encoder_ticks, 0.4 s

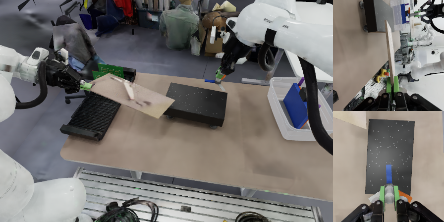R joints 17 12 9 -92 17 112 -67, 572 -61 260, 0 34 -94, 100 -1 0, 19. L joints 22 -5 14 -128 -55 76 47, 421 433 251, 6 -95 -32, 0 -32 95, 6. Camera -113 37 798, 64 11 -76, 17 -99 0
2244,2179,2155,1006,2239,3322,1287,19,2299,1992,2212,595,1422,2915,2577,6

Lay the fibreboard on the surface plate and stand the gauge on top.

2244,2179,2155,1006,2239,3322,1287,0,2209,2008,2138,541,1286,3026,2568,0
